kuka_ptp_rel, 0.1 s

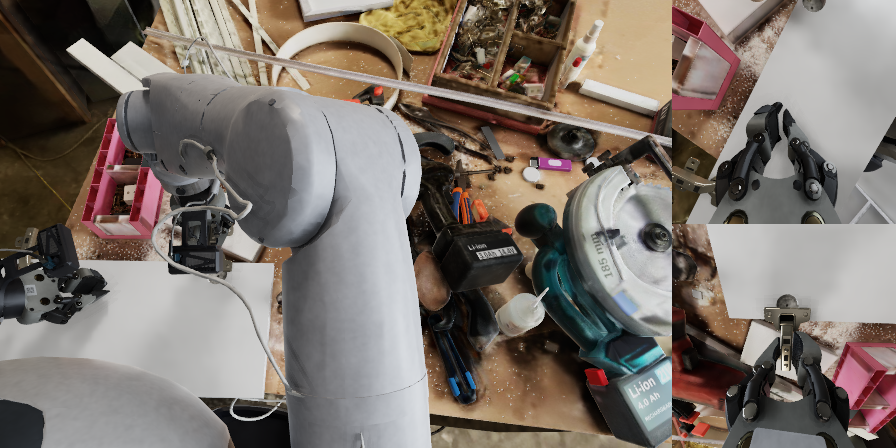R joints 33 -100 -50 -73 -99 -39 -57, 357 19 64, -26 -3 -96, -12 99 0, 16. L joints 118 -47 -100 -136 47 -34 -52, 264 189 44, 35 -57 -74, -85 -53 0, 0. Camera 102 -209 746, 41 4 -91, 9 -100 0

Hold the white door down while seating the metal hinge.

R: PTP_REL {A1 0.42, A2 0.41, A3 0.41, A4 -1.43, A5 0.46, A6 -0.44, A7 1.92}
R: GRIP(0.0)
